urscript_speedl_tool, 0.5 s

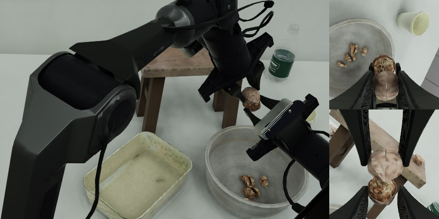R 240 516 589, -45 18 88, 68 -57 46, 31. L 211 478 592, 51 83 22, 70 -55 47, 27. Camera 718, 9 68 73, 99 -13 0

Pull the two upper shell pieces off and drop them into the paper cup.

speedl(in_tool([-0.004, -0.002, 0.000, 0.01, 0.00, -0.01]), a=5) # right
rq_move(205) # right
speedl(in_tool([-0.001, 0.001, -0.001, 0.00, 0.00, 0.00]), a=5) # left
rq_move(214) # left
